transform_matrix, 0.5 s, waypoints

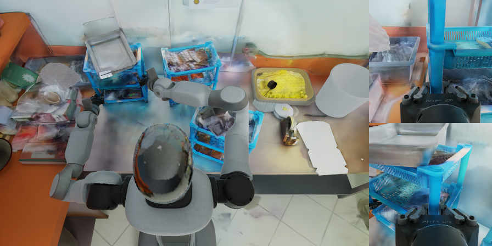R 702 211 233, 70 53 -48, 61 -79 0, 22. L 691 480 93, 92 6 -39, 7 -100 0, 25. Camera -182 -44 1193, 51 0 -86, 0 -100 0
right matrix: 0.380 0.608 0.697 0.702 0.294 -0.794 0.532 0.211 0.877 0.003 -0.480 0.233; gripper: 0.022
left matrix: 0.385 0.065 0.921 0.691 0.026 -0.998 0.060 0.480 0.923 0.001 -0.386 0.093; gripper: 0.025

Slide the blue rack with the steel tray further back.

right matrix: 0.375 0.595 0.710 0.709 0.280 -0.803 0.525 0.223 0.884 0.002 -0.468 0.236; gripper: 0.000
left matrix: 0.374 0.071 0.925 0.713 0.029 -0.998 0.064 0.490 0.927 0.003 -0.375 0.097; gripper: 0.000
